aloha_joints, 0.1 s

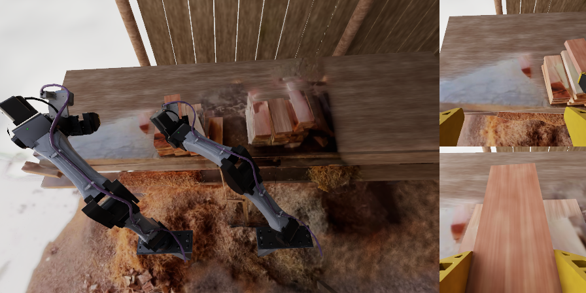R joints 50 138 123 -25 33 27, 472 197 159, 83 13 -54, 15 -99 -2, 69. L joints 48 98 117 -70 34 35, 339 463 361, 76 0 -64, 0 -100 0, 93. Camera -129 11 959, 50 -1 -87, -4 -100 -1
[0.835, 1.705, 2.036, -1.221, 0.596, 0.610, 1.00, 0.878, 2.413, 2.145, -0.441, 0.583, 0.469, 0.74]

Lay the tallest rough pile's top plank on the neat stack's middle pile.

[0.835, 1.705, 2.036, -1.221, 0.596, 0.610, 1.00, 0.892, 2.462, 2.139, -0.427, 0.662, 0.514, 0.59]
